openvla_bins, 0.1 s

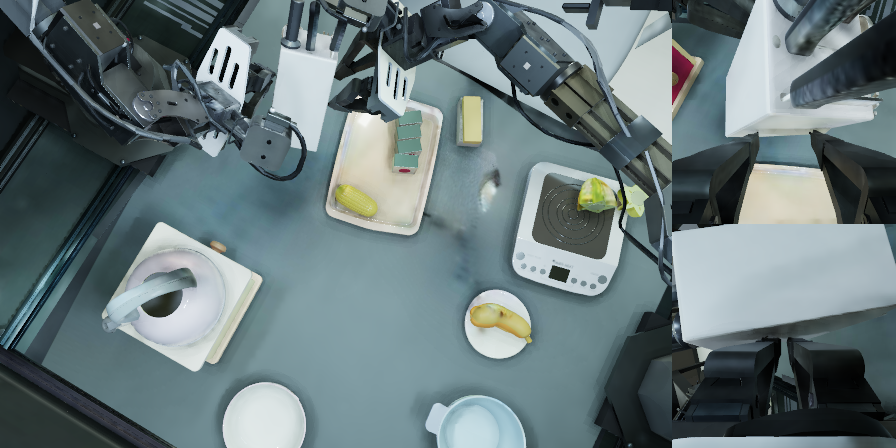R -91 -192 646, 49 -39 78, -40 69 60, 4. L 2 -180 656, -73 13 67, 16 -92 35, 40. Camera 766, -1 -18 -98

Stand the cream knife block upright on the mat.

128 123 129 127 129 130 12 129 123 129 129 129 133 163
